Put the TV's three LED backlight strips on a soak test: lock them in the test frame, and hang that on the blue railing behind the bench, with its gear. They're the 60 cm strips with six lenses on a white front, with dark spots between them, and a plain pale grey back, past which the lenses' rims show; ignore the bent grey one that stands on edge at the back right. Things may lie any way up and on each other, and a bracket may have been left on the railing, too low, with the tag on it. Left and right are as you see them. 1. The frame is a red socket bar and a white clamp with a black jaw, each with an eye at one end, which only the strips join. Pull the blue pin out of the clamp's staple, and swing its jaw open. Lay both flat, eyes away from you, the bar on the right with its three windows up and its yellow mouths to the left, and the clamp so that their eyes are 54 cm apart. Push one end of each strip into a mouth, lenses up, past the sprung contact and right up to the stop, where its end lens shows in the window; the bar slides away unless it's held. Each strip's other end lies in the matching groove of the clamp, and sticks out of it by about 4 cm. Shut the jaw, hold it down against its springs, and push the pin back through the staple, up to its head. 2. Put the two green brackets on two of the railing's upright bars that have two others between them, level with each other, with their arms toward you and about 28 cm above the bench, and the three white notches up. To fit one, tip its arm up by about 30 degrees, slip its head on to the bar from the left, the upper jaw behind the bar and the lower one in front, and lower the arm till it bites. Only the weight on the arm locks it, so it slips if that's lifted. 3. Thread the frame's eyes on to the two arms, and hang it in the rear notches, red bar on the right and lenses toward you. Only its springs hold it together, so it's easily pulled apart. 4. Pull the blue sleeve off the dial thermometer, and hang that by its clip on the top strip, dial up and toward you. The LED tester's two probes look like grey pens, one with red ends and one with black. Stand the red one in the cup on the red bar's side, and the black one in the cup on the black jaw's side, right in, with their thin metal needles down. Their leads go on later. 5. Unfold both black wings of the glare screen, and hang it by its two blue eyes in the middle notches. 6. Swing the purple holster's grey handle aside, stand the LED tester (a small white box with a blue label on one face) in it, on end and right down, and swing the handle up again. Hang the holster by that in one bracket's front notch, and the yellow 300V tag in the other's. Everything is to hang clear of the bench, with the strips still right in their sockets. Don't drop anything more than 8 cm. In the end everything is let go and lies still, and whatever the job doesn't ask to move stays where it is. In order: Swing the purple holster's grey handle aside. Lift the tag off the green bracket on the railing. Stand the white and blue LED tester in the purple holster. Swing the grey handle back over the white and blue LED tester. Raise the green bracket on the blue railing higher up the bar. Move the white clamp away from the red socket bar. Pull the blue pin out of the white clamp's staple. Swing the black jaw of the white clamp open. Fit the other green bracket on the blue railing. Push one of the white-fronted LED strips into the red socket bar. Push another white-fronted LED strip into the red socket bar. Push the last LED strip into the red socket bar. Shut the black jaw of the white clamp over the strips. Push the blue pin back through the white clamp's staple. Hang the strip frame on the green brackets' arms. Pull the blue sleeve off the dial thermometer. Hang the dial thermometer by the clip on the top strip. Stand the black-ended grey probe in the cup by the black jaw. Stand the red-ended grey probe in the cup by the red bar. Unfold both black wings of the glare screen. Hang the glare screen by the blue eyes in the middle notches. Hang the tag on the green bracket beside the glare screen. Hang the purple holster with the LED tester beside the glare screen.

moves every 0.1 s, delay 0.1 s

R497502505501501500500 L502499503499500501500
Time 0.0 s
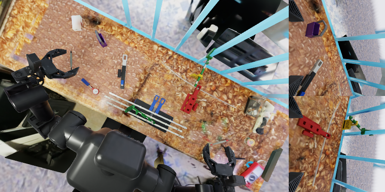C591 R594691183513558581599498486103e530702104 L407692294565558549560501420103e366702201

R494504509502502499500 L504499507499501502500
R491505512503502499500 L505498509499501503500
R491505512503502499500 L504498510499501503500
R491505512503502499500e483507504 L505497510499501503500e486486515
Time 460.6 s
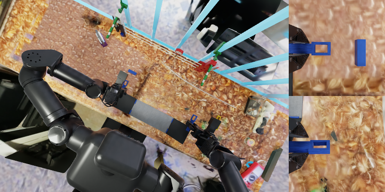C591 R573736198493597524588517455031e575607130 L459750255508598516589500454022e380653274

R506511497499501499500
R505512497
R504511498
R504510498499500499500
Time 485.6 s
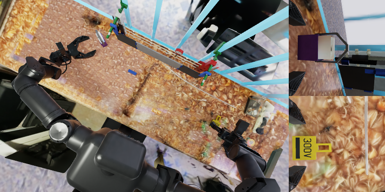C591 R620741193510597520589500454085e576603158 L415740330586525545546500411091e365661261

R502503499499500500500 L497501502
R502502499 L498502501
R501502499499500501500 L499502501499501501500
R502502499 L500502501
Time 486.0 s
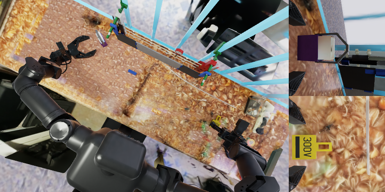C591 R621742192509598519589500454085e576604159 L415740331586526544546500411091e364662261

R502502499
R501502499499500500500 L500501501
R501502499 L500501501
R502502499499500500500 L501501501500501500500
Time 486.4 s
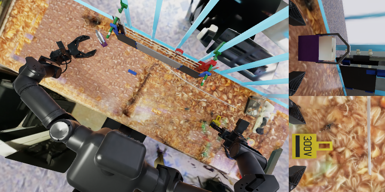C591 R621742192509598518589500455085e576605160 L415741331586526544546500411091e365662261

R502502499 L500501501
R502502499499500501500 L500501501
R502502499 L500502501
R502502500 L500501501501501500500
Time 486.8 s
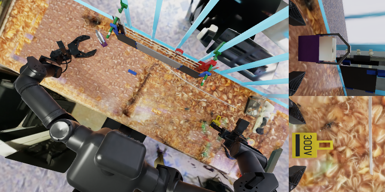C591 R622743192508598517589500454085e577606161 L415741332586526544545500411091e365663261

hold
hold
hold
hold
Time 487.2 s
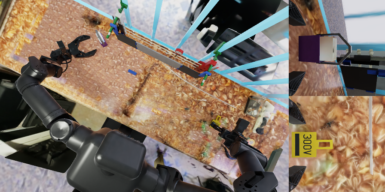C591 R622743192508598516589500455085e577606161 L415741332586526543545500411091e366664262

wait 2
R500503500 L505501502
R500505501 L509503504
R500506502 L511504505
R501506502 L510504505499501500500
R501506502 L509504504
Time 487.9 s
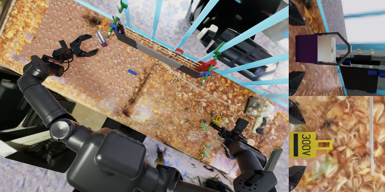C591 R622746192508598516589500455085e578608161 L418742334587526543544500410091e368665263

R501505501 L508503503
R501503501 L505503503
R501503501 L505503503
R501503501 L505503502
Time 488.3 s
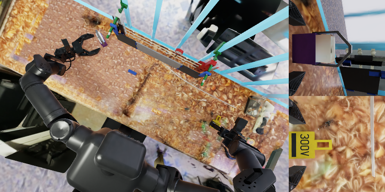C591 R622747192508598516589500454085e579609162 L421743335587526542544500410091e370666264

R500504501 L505503502
R500503501 L504502502
R501503501 L504502503
R501502501 L504502502
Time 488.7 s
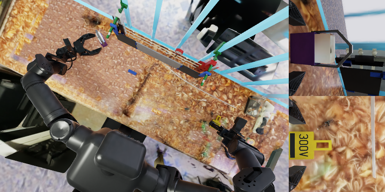C591 R622748193508598516589500454085e579610162 L423744336587526542544500410091e371666265

R501502500 L504502502
R501502501 L503502502
R501502501 L502502502
R500502501 L502501502
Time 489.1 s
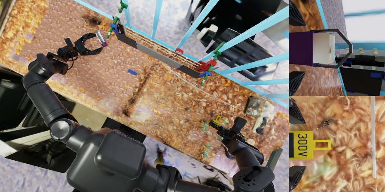C591 R622749193508598516589500454085e579611162 L424744336587526542544500410091e372667266

L502502501
R500501500 L502501501
R501501500 L502501501
R501502501 L502501501
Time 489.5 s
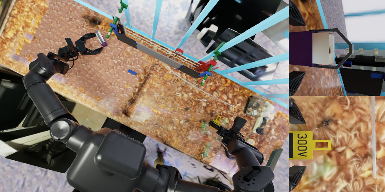C591 R622750193508598516589500454085e580611163 L425744337587526542544500410091e372667266

L503502501
R500501501 L502502501
R501501500 L502502501
R501501500 L502502501
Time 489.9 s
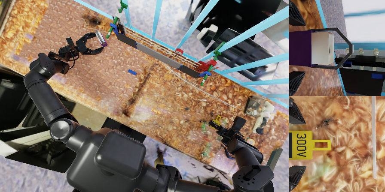C591 R622750193508598516589500454085e580612163 L426745337587526542544500410091e373667266

R501501500 L502502501
R500501501 L501501501
hold
hold
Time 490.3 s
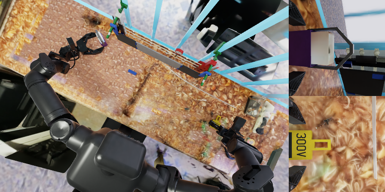C591 R622751193508598516589500455085e580612163 L427745338587526542544500410091e373667266

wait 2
R500500500499499500460 L500501500500500500460
R500500500499499500460 L500501500500500500460
R500500500500500500460 L500501500500500500460
R500500499500500500460 L500500500500500500460
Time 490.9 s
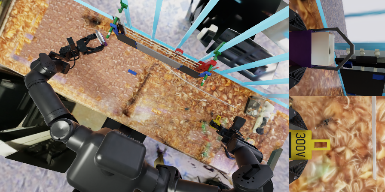C591 R622751193508598516589500455062e580612163 L427745338587526542544500410068e373667266

R500500499500500500460 L500500500500500500460
R500500499500500500460 L500500500500500500460
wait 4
R497495501501500499490 L500497499
R494490502503500498490 L500494498
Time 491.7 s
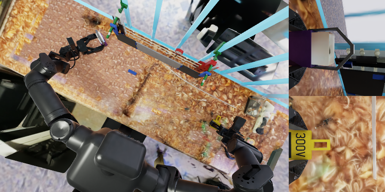C591 R622750193509598516589500455062e580611162 L427745337587526542544500410068e373667266

R492486504505500498490 L499492498
R492486504505500498490 L499490499501499500490
R493486504504500498490 L500490499
R493486504504500498490 L500490499
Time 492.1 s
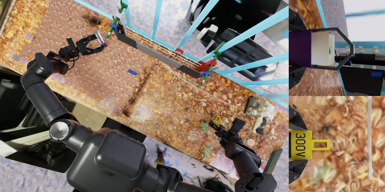C591 R619746194511597522589500455062e578607158 L427743336587527542544500410068e371664266

R494486504504500498490 L500490500500498500490
R493487505505500498490 L500490498
R492488507506500497490e496492481 L500487499501498499490
R490489507506500497490e496494479 L501487499501497499490
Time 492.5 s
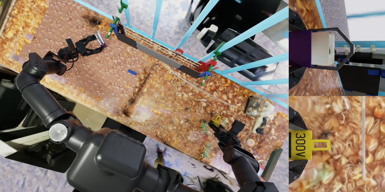C591 R616741196515595528589499455062e576603152 L427740334586528544545499411068e368660264

R490489508507500498490 L501489497
R491488508507500497490 L501487498501498500490
R492490506505500497490 L501489500
R491491506505500498490 L502487500501497499490
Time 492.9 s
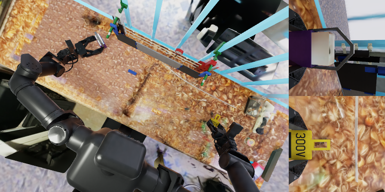C591 R612737198518591536589500455062e574601145 L427738332584529545547500412068e363656261

R491491507506500498490 L503488498500497499490e482494481
R490491507507500497490 L502486497500497499490e476498473
R490490508507500497490 L501483501502496498490
R490490507506501498490 L505480503503496497490
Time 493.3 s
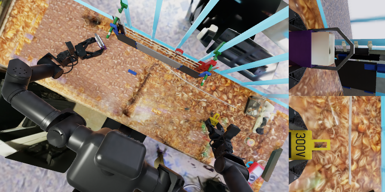C591 R609734201522587544590500456062e573600142 L427737329582532547550499413068e358654255

R493493506504500498490 L506484503502497499490e476517457
R493493506505500498490 L506488498e469523443
R492492507506500497490 L509484500502497498490e464532433
R490492507506500497490 L514481498502497497490e465534431
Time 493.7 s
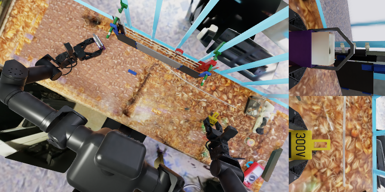C591 R606731204525583550590500455062e573600138 L425736328580533550553500415068e356651254

R489492508507500497490 L516480496502496497490e466534428
R490492508507500497490 L516478496502496498490e466535426
R493495504504501499490 L514479497502496498490e468537427
R493494505504501499490 L513478498502496498490e468538425
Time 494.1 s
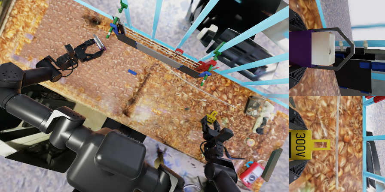C591 R602728207528577557590500455062e573602135 L427734325579533552555499417068e353649250

R492492508506500497490 L512478497502495498490e469540423
R490492508507500497490 L512477496502494497490e470541422
R490493507506500497490 L512477495502494497490e471542423
R490492508506500497490 L513477495502494497490e474542425
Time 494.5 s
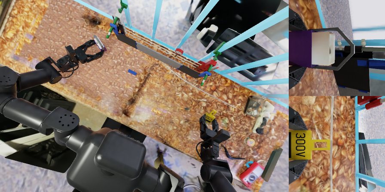C591 R598724210532570564590500456062e574604132 L428732323576535554558501418068e349649243

R493495505504500499490e502507491 L514478496502494496490e479543432
R494496505504500499490e502508490 L518478495502494494490e483542440
R493493507506500497490 L524479494502494493490e489538452
R490492509507501497490 L525478495502494493490e494529465
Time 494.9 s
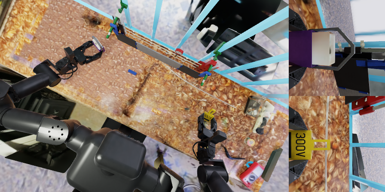C591 R595721213534564569590500456062e575608129 L428730320572537558563501422068e345653230

R490493508506501498490 L518475499503496494490
R490493508506500498490 L508482498503497498490
R494496504504500498490 L503492497
R493497505504500499490 L503493496500498499490
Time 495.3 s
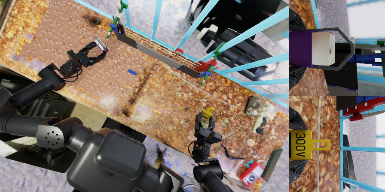C591 R592718216536557573590500456062e577612127 L433724319571532563566500425068e343658222

R492495507505500498490 L503493496500497499490
R491494508506500497490 L505491495501497499490
R490494508507500497490 L504492495501497500490
R491494508507500498490 L504492494500497500490
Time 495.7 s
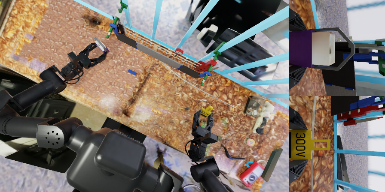C591 R589716219538550578590500456062e579618124 L434722318568532566569500428068e343658220

R495497505504501499490 L503493496
R496497505503501498490 L504493497501498499490
R493494508505500497490 L504493497501497500490
R491493509506499497490 L505492494501497499490
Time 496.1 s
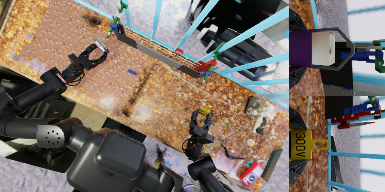C591 R586713222540543581589500455062e580624122 L435720316566532568572500431068e342657218

R492494509506500497490 L505491494501497499490
R493494509506500497490 L505492494501497499490
R495496507504500498490 L504494496
R496496506504500497490 L503495496500498500490
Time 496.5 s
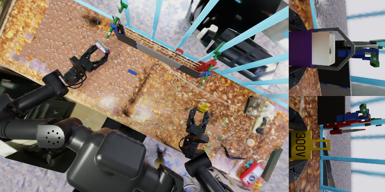C591 R582710226541533585590501456062e581633119 L437718314563531571575500434068e342657216

R494494508506500497490 L503494496500497500490
R493493510506500497490 L506491496501497499490
R493493510506500497490 L505492496501497499490
R493492510507500496490 L506492495501497499490
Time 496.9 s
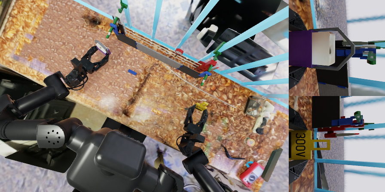C591 R578708229542524587590501456062e581641118 L438716312559531574578500438068e342657215

R496495507504501497490 L504493497
R496495508504501498490 L505494497501499499490
R494491510506500497490 L505493497501498499490
R494492511507500497490 L507492496501497499490
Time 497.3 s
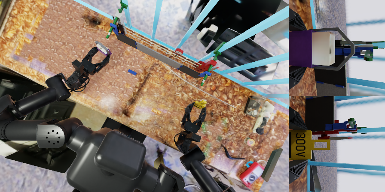C591 R576706232543517588590500456062e581648116 L439715311557530576580501440068e342657215

R495493511506500497490 L507491497501497499490
R494492510506500497490 L507491496501498499490
R496493508505501497490 L506493497e500504497
R497494508505501497490 L506493498501498499490
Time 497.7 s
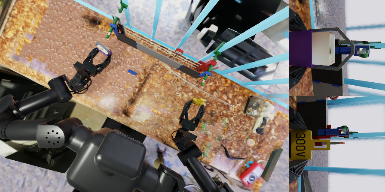C591 R573702236544507590590501456062e579658115 L441712309554530579582501443068e342658215

R496493510505500497490 L505491500502497499490
R496492511505500497490 L508490499502498499490
R495492512506500497490 L508491499501498499490
R495492511506501497490 L508491499501498498490
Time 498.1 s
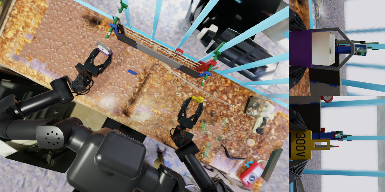C591 R570699240544498590590501456062e577666116 L442710309550528582585501447068e342659215

R496493510505501497490 L507492500
R499495506503500498490 L505494500
R501496506502500498490 L504494501501499499490
R501495508503500498490 L504494503
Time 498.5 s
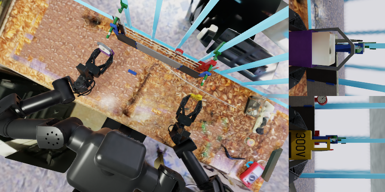C591 R568698242544493590590501456062e575672116 L443709309549527582586500449068e343660216

R500495509503500498490 L506494502
R501496508 L505494502
R501495507502501499490 L504494503
R501495506 L503494503501499500490
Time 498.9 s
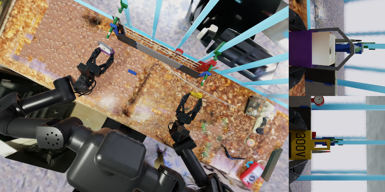C591 R568696246544489589590501456062e574675117 L445708310549527583586500449068e343660218

R501497505502500498490 L503494502
R501497505 L504495501
R502497505 L503496502
R501497505501501499490 L503496502
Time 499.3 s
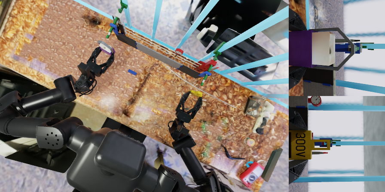C591 R568695247543487589590500456062e573678118 L445707310548527583587500450068e343660219

R501497504e495508500 L502495502
R501498503502500499490 L502495502
R501499502 L502495501501500499490
R502500502 L503496501
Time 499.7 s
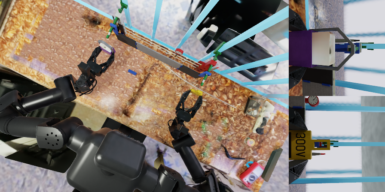C591 R567694249543485589590501456062e572680119 L446707311548527583587500450068e343660220

R501499503 L503496501
R501498503 L502496502
R501498503501500499490 L501496502
R501498503 L502496502
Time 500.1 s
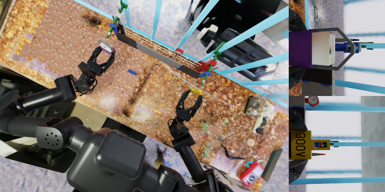C591 R567693250543484589590500456062e572681119 L446706311548527583587500450068e343661221

R502499502 L502495502
R501498502 L502496502501499499490
R501498503501501499490 L501496501
R501498503 L503496501
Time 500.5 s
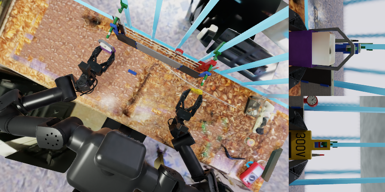C591 R567693251543483589590500456062e571682119 L446706311547527584587500451068e343661221

R502499503 L502496501
R502499502 L502496501
R502500501 L501497501
L501497501
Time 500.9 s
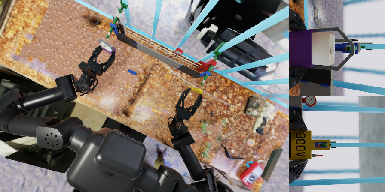C591 R567692251544482588590500456062e571683120 L447706312547527584587500451068e344661222

L501497501
L501497501
L501497501
L501497501
L501498500
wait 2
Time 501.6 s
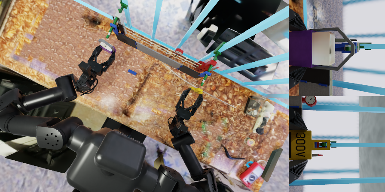C591 R567692251544482588590500456062e571683120 L447705312547526584587500451068e344661222

hold
R501500502 L502499502
R503499505 L503498504
R503499506 L503499506
R503499506 L503500507
R503500506 L503501508
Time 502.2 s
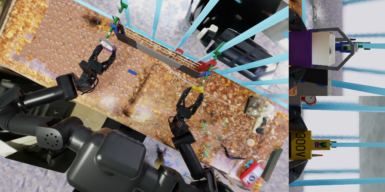C591 R568692253544483588590500456062e571684121 L448704314547526584587500451068e344661225

R504499507 L503501507
R504499507 L503500507
R503499507 L503500508
R503499507 L503500508
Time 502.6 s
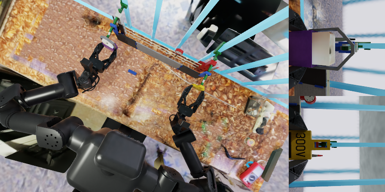C591 R570692256544483588590500456062e571685122 L450704316548526584587500451068e345661228

R503499507 L503500508
R504499506 L503500507
R504499506 L503501507
R502499504 L502501505
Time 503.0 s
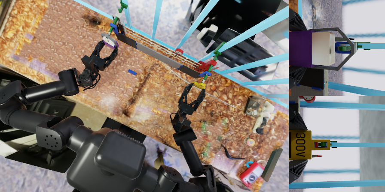C591 R571692258544483588590500456062e570687124 L451704319548526584587500451068e346661232

R501499504 L502501505
R502500504 L502500506
R502500504 L502500506
R502500504 L502500505
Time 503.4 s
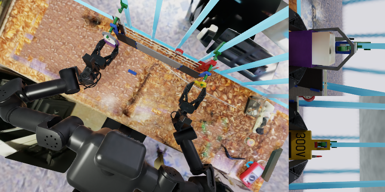C591 R572692260544482588590500456062e570688125 L452704321548526584587500451068e347660235

R501500503 L501501504
R502500503 L500502504
R502500504 L500503503
R502500504 L500503503
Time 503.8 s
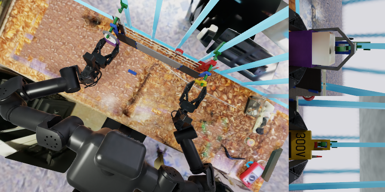C591 R572692261544483588590500456062e570688126 L453705322548526584587500451068e348660236

R501500503 L500503502
R501500502e496505500 L500502502
R501501502e496505500 L500502502
R501502501 L500502502
